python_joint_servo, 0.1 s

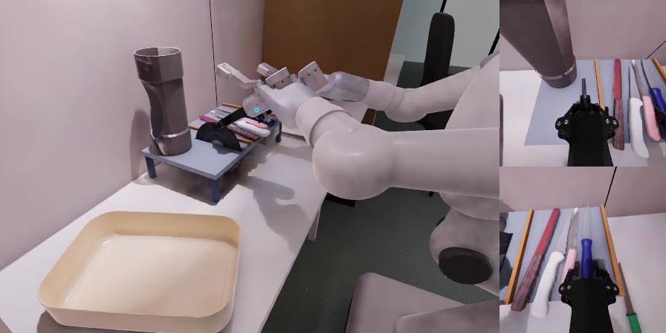R joints 54 25 -43 -76 85 47 -57, 672 -211 120, 75 -9 -66, -12 -99 0, 35. L joints -81 6 81 -56 -104 26 51, 711 11 167, 82 -4 -58, -5 -100 0, 6. Camera 257 703 541, 38 -76 -54, -89 -45 0
right.servo_j([0.945, 0.440, -0.752, -1.329, 1.478, 0.812, -0.990])
right.gripper.move(0.035)
left.servo_j([-1.406, 0.102, 1.408, -0.971, -1.822, 0.458, 0.897])
left.gripper.move(0.006)

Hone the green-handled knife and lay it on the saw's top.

right.servo_j([0.945, 0.444, -0.743, -1.344, 1.494, 0.822, -1.011])
right.gripper.move(0.043)
left.gripper.move(0.000)
